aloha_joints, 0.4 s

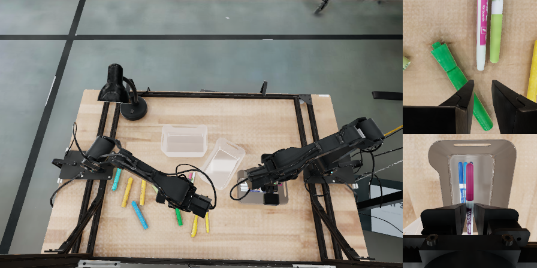R joints 19 88 66 -67 0 22, -89 -212 113, 0 1 -100, -100 4 0, 9. L joints -23 119 90 -60 0 -101, -159 98 47, 1 0 -100, -21 -98 0, 14. Camera -321 27 1023, 43 0 -90, 2 -100 1
[-0.399, 2.076, 1.573, -1.055, -0.001, -1.769, 0.18, 0.337, 1.531, 1.149, -1.174, -0.003, 0.376, 0.12]

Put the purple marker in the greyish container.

[-0.398, 2.111, 1.518, -0.966, 0.000, -1.770, 0.17, 0.347, 1.604, 0.974, -0.927, -0.004, 0.376, 0.00]
